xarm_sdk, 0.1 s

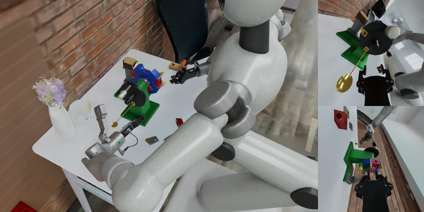R 320 -164 128, 49 87 11, -22 0 98, 20. L 359 93 92, -2 -98 -22, -67 -15 73, 55. Camera -76 710 983, 32 -60 -73, -88 -47 0
right.set_servo_cartesian([319.8, -163.9, 128.0, 83.7, 11.0, 149.5])
right.set_gripper_position(239)
left.set_servo_cartesian([359.1, 93.2, 91.6, 106.6, -40.3, -12.0])
left.set_gripper_position(663)

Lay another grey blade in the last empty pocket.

right.set_servo_cartesian([319.8, -163.8, 128.0, 83.7, 11.0, 149.5])
right.set_gripper_position(243)
left.set_servo_cartesian([355.5, 89.6, 94.1, 113.9, -46.3, -22.0])
left.set_gripper_position(680)
